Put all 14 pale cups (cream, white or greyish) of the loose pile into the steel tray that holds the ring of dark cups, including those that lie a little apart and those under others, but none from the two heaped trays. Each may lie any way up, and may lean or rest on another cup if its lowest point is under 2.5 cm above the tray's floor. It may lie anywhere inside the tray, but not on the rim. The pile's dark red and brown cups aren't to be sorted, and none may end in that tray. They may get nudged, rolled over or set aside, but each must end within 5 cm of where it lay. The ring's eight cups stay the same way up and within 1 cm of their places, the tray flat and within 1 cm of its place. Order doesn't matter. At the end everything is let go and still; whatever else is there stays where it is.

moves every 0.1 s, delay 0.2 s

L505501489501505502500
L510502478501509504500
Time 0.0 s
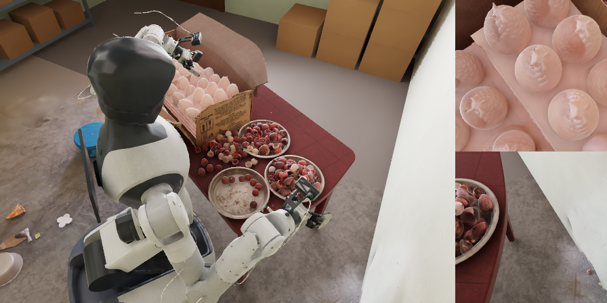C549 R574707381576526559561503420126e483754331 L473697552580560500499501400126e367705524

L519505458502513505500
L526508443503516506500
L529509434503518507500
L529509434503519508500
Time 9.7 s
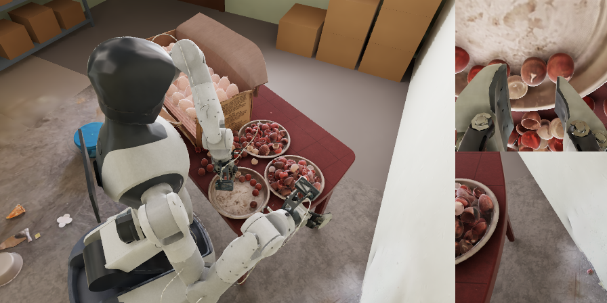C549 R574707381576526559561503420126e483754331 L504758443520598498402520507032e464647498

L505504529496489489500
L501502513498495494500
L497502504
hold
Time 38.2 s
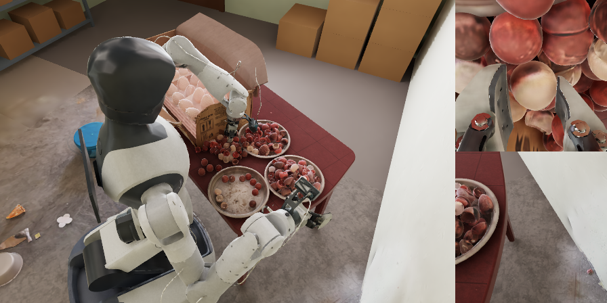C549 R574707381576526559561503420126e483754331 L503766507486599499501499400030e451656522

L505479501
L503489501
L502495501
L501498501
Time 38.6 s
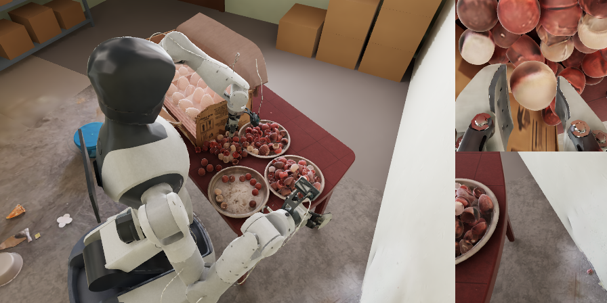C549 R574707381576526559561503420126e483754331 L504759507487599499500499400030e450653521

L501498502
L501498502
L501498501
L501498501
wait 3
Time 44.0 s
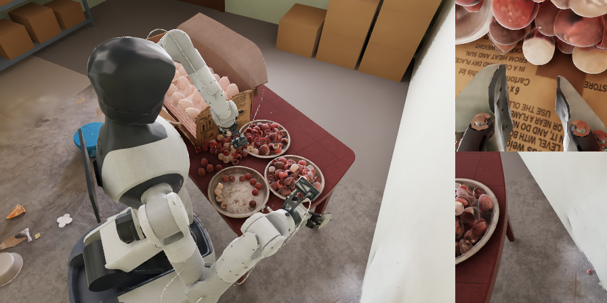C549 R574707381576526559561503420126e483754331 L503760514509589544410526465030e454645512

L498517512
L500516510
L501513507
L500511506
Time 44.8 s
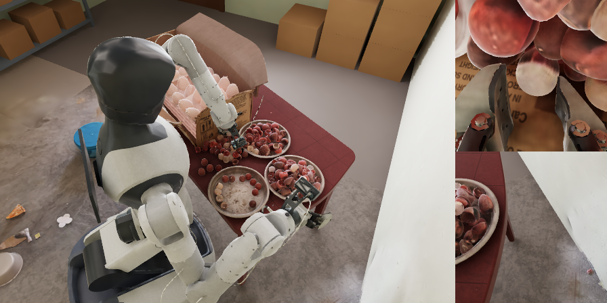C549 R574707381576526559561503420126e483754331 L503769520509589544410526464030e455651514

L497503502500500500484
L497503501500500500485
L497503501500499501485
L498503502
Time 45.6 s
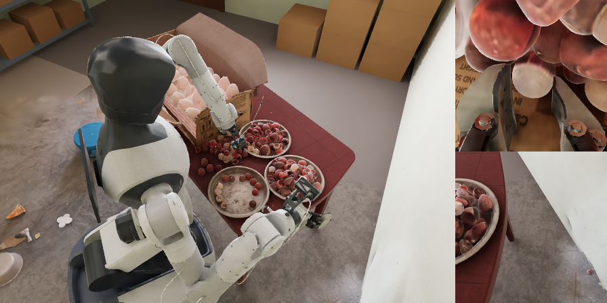C549 R574707381576526559561503420126e483754331 L503770520509589544410526464025e455650514

L497503501
L497503501
L497503501
L497503501
L497503501
L497503501
L497498499
L496493497
L496481491
L497471486
L500473487
L500480490
L500490494
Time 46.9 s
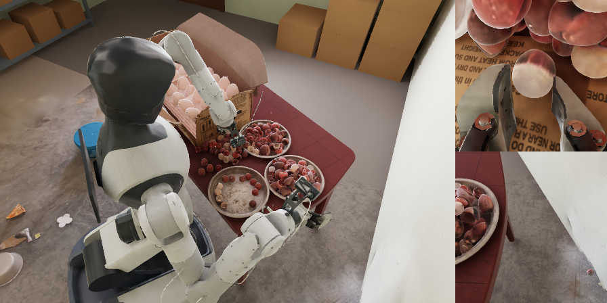C549 R574707381576526559561503420126e483754331 L501761516508589544410526464025e453646513

L501496497
hold
hold
hold
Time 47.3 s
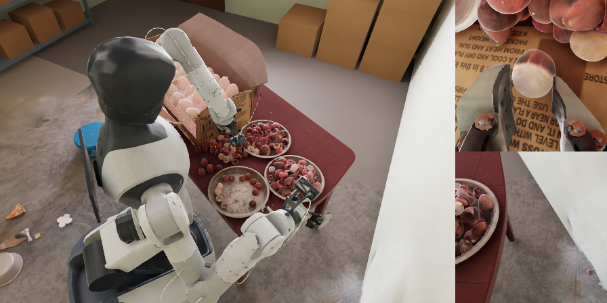C549 R574707381576526559561503420126e483754331 L501759515508589544410526464025e452644512

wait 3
L500499488498500500490
L501497477496499500490
L504495457494498500490
L505494441493498500490
L506496432493499500490
L506499431492498500490
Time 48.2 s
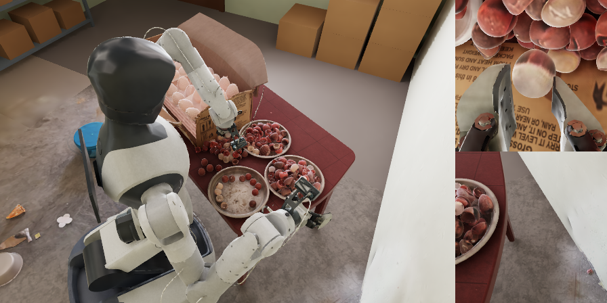C549 R574707381576526559561503420126e483754331 L501757499506593537412522459025e454644509

L506501430491498500490e522513483
L506501430491498501490e523516483
L506502428491498501490
L506502428491497500490
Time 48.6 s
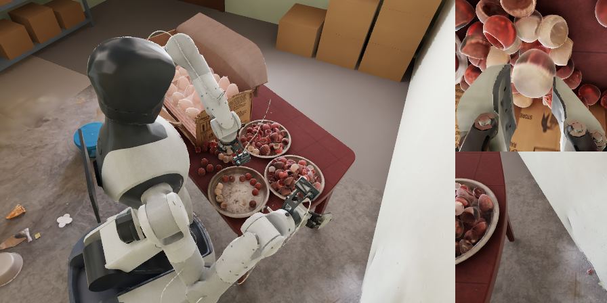C549 R574707381576526559561503420126e483754331 L503757470503597526413515453025e462647500

L505502429491497501490
L505502430491498501490
L506502431491497500490
L505502431491497500490
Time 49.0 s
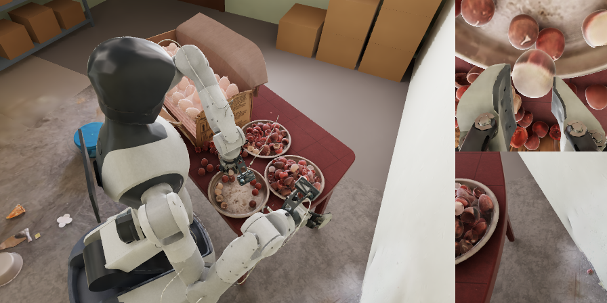C549 R574707381576526559561503420126e483754331 L504757442501599513415508447025e471653489

L505511441492498500490
L504519452493498501490
L501526472496498501490
L501529486497499500490e506514485
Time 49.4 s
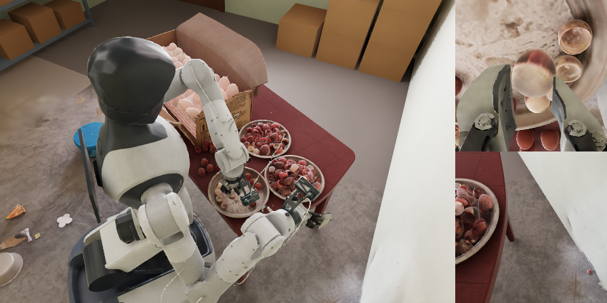C549 R574707381576526559561503420126e483754331 L506761418500600502417501444025e476659478

L501524497499499500514e503507489
L501516501501499500508
L501508500500500500505
L500504500
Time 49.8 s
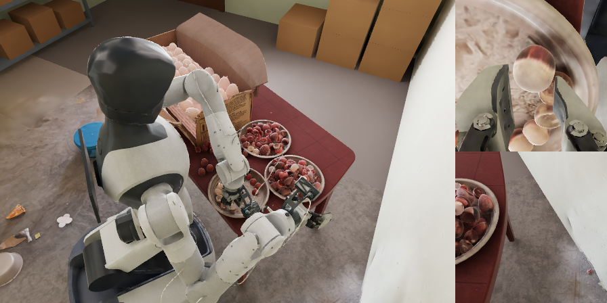C549 R574707381576526559561503420126e483754331 L506770414499600500418499443033e479664474

L501501501
L501501501
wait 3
L500489502
L500477504
L498468525
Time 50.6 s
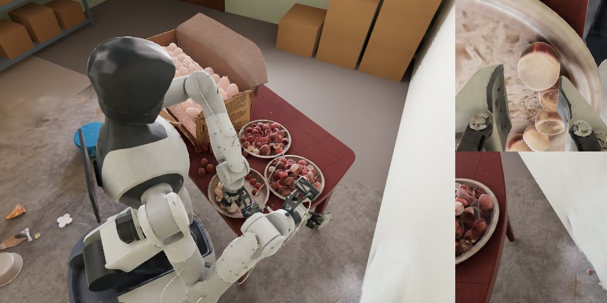C549 R574707381576526559561503420126e483754331 L506770415499600500418499443033e478663476

L494467546
L492479563503501500500
L491492570506502500500
L489498573508502501500
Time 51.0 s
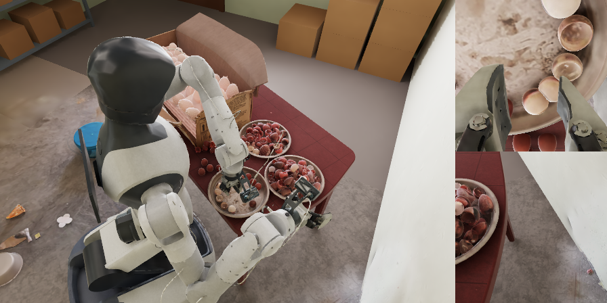C549 R574707381576526559561503420126e483754331 L504758431500600500417500444033e472655487

L489498573510503501500
L489498573511504501500
L489498573511504501500
L489498573511503501500
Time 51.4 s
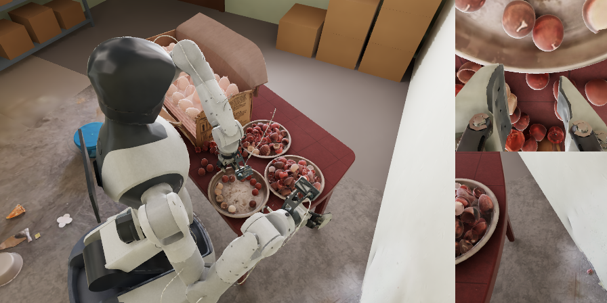C549 R574707381576526559561503420126e483754331 L500758460499599514414506449033e463648501

L488498573511503501500
L489500571510503501504e476498526
L489502568509503501500e477502526
L491503549508502501500
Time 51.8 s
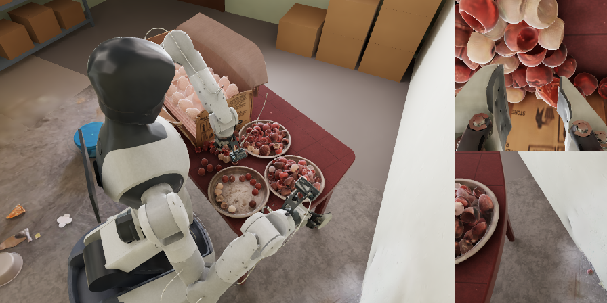C549 R574707381576526559561503420126e483754331 L497757490500596529411514457034e455645510

L493502532507501501500
L497501515504501500500
L498500506
hold
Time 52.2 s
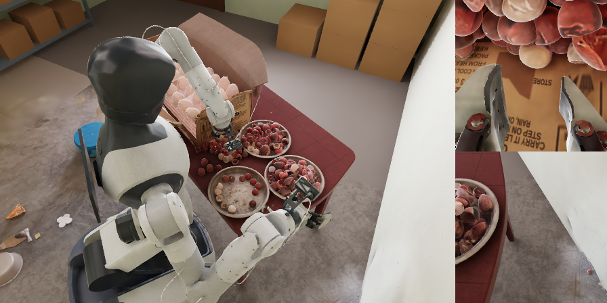C549 R574707381576526559561503420126e483754331 L494759505500593538410516460036e450645515

hold
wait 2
L499505507
L497511513
L495519516
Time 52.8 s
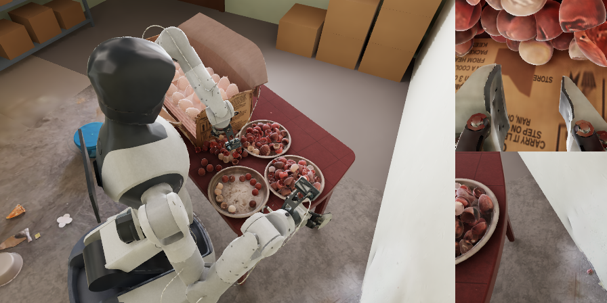C549 R574707381576526559561503420126e483754331 L494759506501592538410517461036e450646515

L496523516
L496522512
L498519508
L499513505
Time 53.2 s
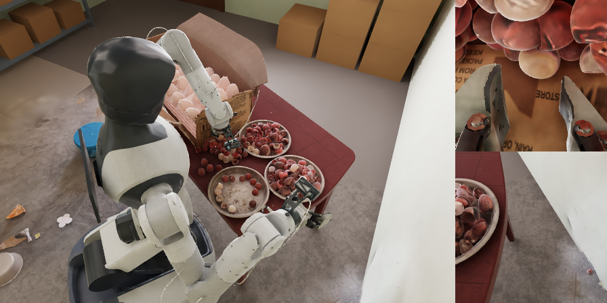C549 R574707381576526559561503420126e483754331 L493767512501593538410517461036e451649518

L499508504
L500504502500500501473
L500502502500500501473
L498502501500500501482
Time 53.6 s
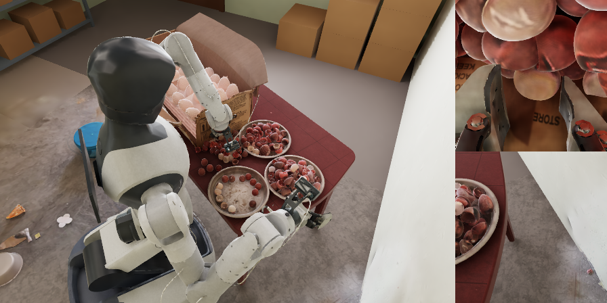C549 R574707381576526559561503420126e483754331 L494770513501593538410517461028e452651518

L497502501500499501482
L497502501500499501482
L497501501
L498501501
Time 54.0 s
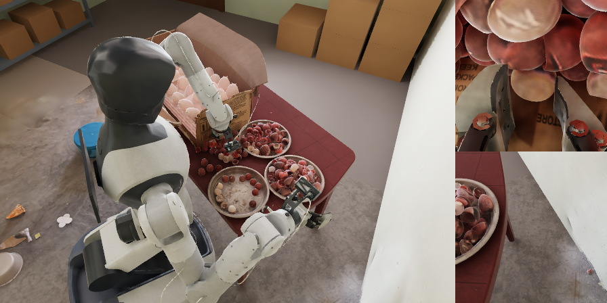C549 R574707381576526559561503420126e483754331 L494770513501593537410517461028e452651518

L498501501
L497501501
L497501501
L498501501
L498501501
L497501501
L497501501
L498501501
L498497499
L497492497
L498480492
L500471489
L503473489500501499484
L503479491500501499484
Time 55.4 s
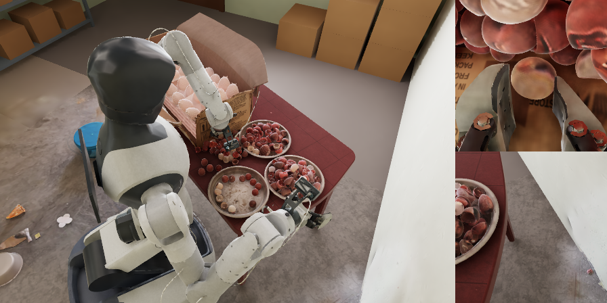C549 R574707381576526559561503420126e483754331 L492764511499593538410515460026e450648517

L502489495500501499484
L502496498
hold
hold
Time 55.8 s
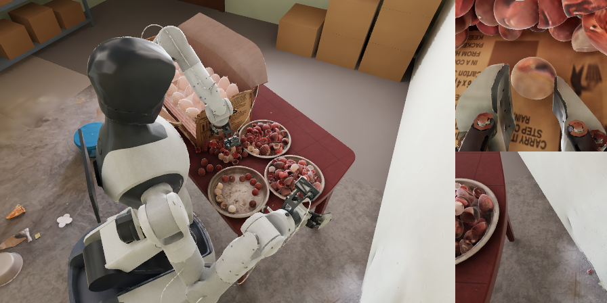C549 R574707381576526559561503420126e483754331 L492759509500593538410516461026e448645516

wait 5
L502498489498502500490
L503497478496504501490
L505496458494506502490
L507495443494508502490
L509497434493510502490
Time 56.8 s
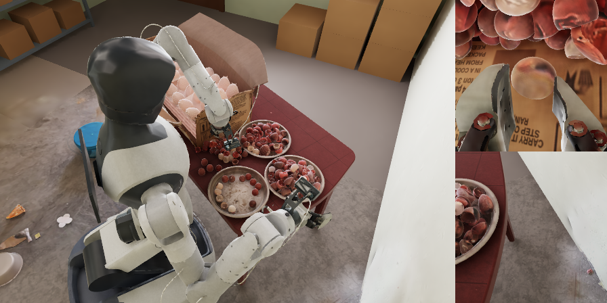C549 R574707381576526559561503420126e483754331 L494757500501594533408514464026e450644514

L510500432492509502490
L510501432492509502490e525512480
L510502431492510502490e525514480
L509503430491510502490
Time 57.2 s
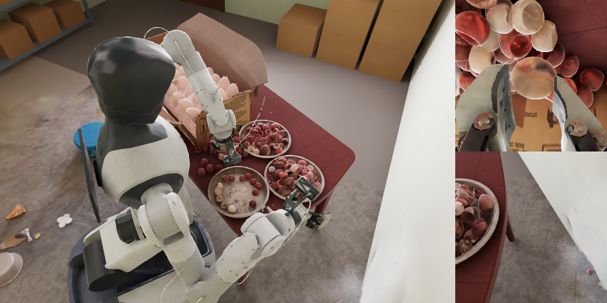C549 R574707381576526559561503420126e483754331 L498757473502597523404508475026e459646505

L509502431491510502490
L508502433492510502490
L508502434492509502490
L507510444492508502490
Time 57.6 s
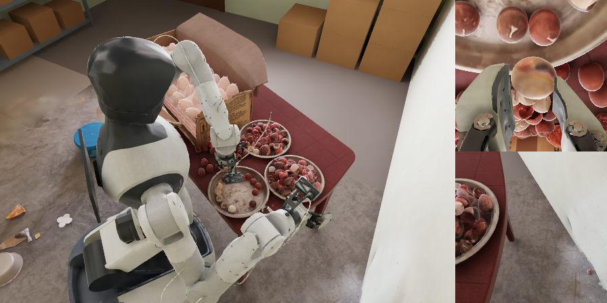C549 R574707381576526559561503420126e483754331 L501758445502599511401503489026e468651495

L506518454493507502490
L503525473496505502490
L501527485497504501490
L499522496499502501514
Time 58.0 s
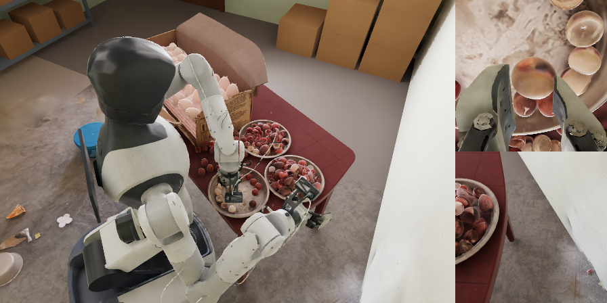C549 R574707381576526559561503420126e483754331 L504763426501600501400501499026e475658485

L498516499500500502507e502501489
L500508500e500496491
L501503503
hold
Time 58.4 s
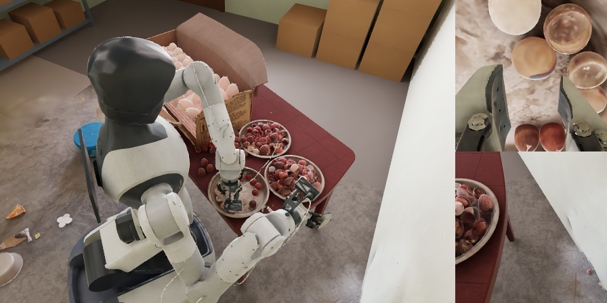C549 R574707381576526559561503420126e483754331 L504770425499600500400499500033e477661482

hold
hold
L500493501
L500485502
L502474515
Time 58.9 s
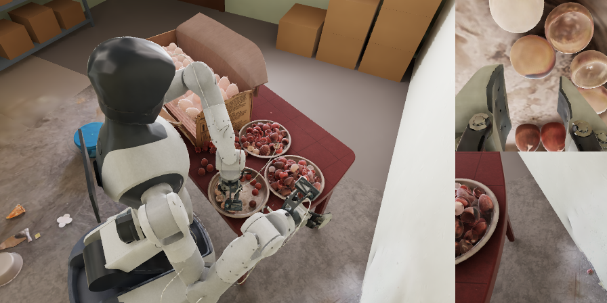C549 R574707381576526559561503420126e483754331 L504769425499600500400499500033e476659483

L503468528
L506477544500491498500
L505489553500483498500
L504497558500477499500
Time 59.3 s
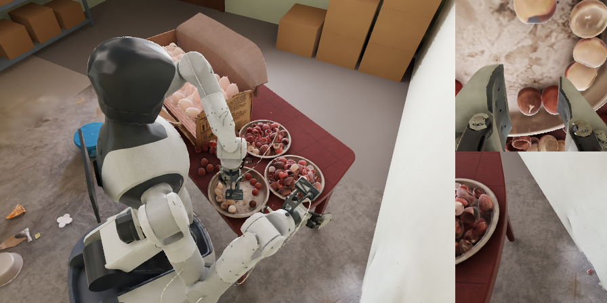C549 R574707381576526559561503420126e483754331 L506759436500600500400500495033e471654491

L505498558499473498500
L504499559499470498500
L504499559500468498500
L504499559500467498500
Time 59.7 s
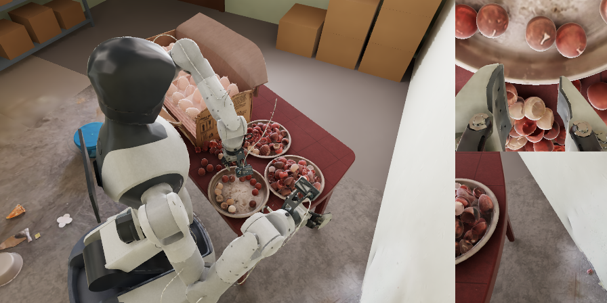C549 R574707381576526559561503420126e483754331 L508758459503600499409503458033e462651506

L504499559500467499500
L504500554500469499500
L505500549500470498500
L503500535499475498500
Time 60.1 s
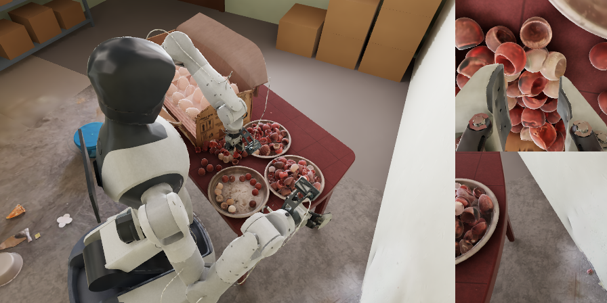C549 R574707381576526559561503420126e483754331 L510757482506600501439505421033e453651517

L502501524500479499500e490508513
L501501511500489499500
hold
hold
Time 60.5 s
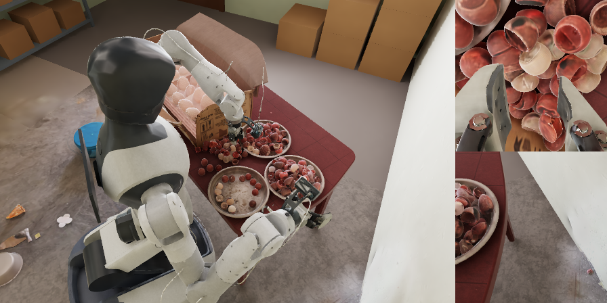C549 R574707381576526559561503420126e483754331 L511757493508600503464506407033e448653522

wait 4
L495506502
L490513503
L488521504
L491525504
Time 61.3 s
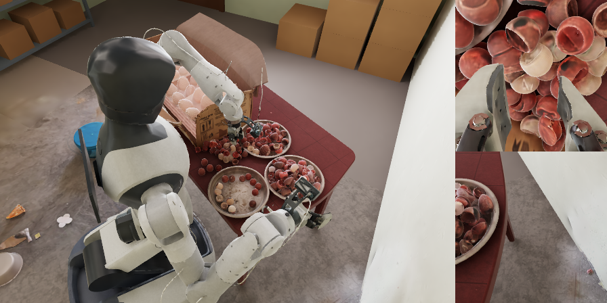C549 R574707381576526559561503420126e483754331 L510760494509600503464506407033e448655524

L495523503
L497519502
L500513501
L500509501
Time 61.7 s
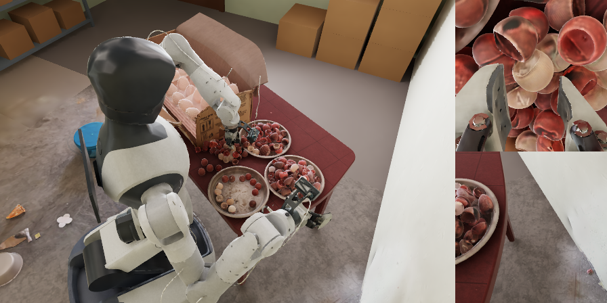C549 R574707381576526559561503420126e483754331 L508768494508600502464505407033e449658525

L500504501500500501476
L500502502500500501476
L499502501500500500482
L499502501500500500482e502496496
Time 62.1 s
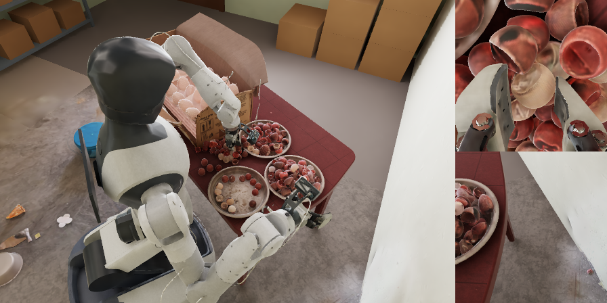C549 R574707381576526559561503420126e483754331 L508770494508600502464505407028e450659524

L499502501500500500482e503496496
L499502501
L499502501
L499502501
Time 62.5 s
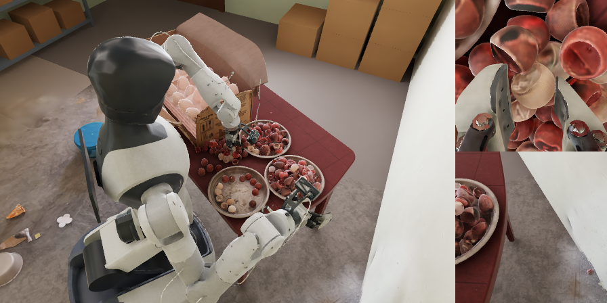C549 R574707381576526559561503420126e483754331 L508770494508600502464505407028e450658524

L499502501
L499502501
L499501501
L499501501
L499502501
L499502501
L499501501
L498497501
L498493500
L498481500
L498472500
L500474499
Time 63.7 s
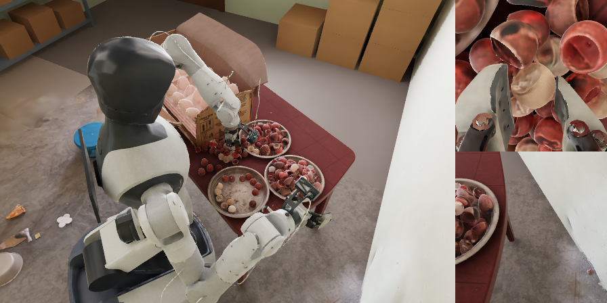C549 R574707381576526559561503420126e483754331 L507767495507600503464505407028e449656524

L500480498
L499489498
L501495499
hold
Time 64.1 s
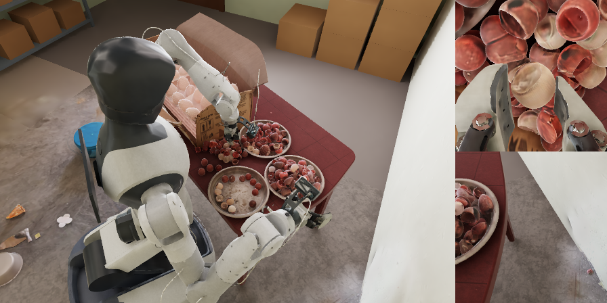C549 R574707381576526559561503420126e483754331 L507759495508600503464505407028e446653524

hold
L498497488500502501490
L497495476500504502490
L496494453500507502490
L494494437500508502490
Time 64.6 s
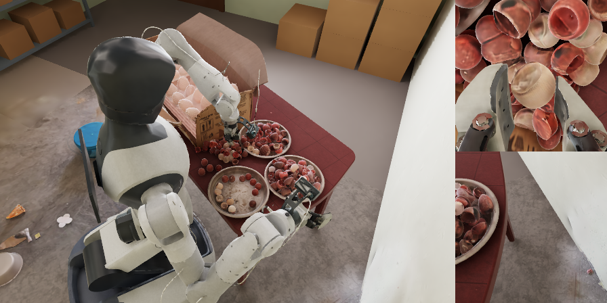C549 R574707381576526559561503420126e483754331 L506758490507600502462505408028e448652521

L492498427499510502490
L492501426499511502490
L493502426499511502490
L494502427499510502490
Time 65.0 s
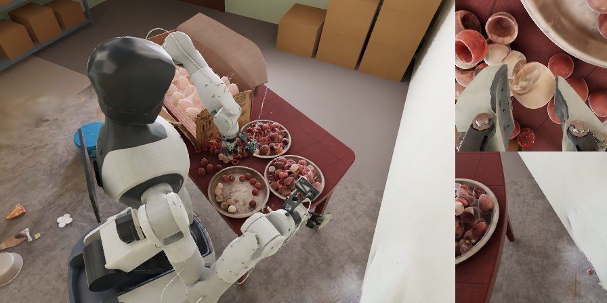C549 R574707381576526559561503420126e483754331 L503757463504600501451503413028e458651510

L495509438499509502490
L495516447500509502490
L497524467500507502490
L498529482499506502490
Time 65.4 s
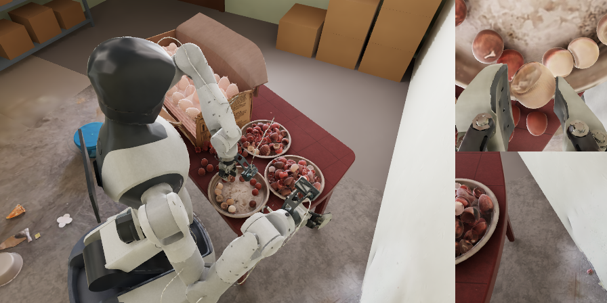C549 R574707381576526559561503420126e483754331 L501761437501600500439501420028e470655496

L500524495500502501514
L499517499500500501505
L501508501
L500503501e500496494
